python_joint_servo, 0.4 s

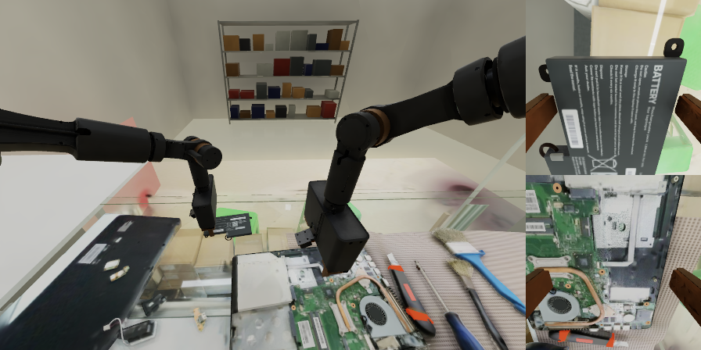R joints 69 98 116 82 -15 55 -64, 450 -121 120, 0 0 -100, 99 12 0, 72. L joints -56 92 49 -71 -144 64 -145, 622 170 19, 0 0 -100, 98 17 0, 72. Base. Camera 224 0 485, 82 0 -57, 0 -100 -1
right.servo_j([1.198, 1.713, 2.020, 1.433, -0.261, 0.960, -1.117])
right.gripper.move(0.072)
left.servo_j([-0.978, 1.608, 0.854, -1.243, -2.506, 1.118, -2.526])
left.gripper.move(0.072)
base.move(0.000, 0.000, 0.000)

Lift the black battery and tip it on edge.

left.servo_j([-0.972, 1.608, 0.857, -1.244, -2.505, 1.111, -2.526])
base.move(0.000, 0.000, 0.001)
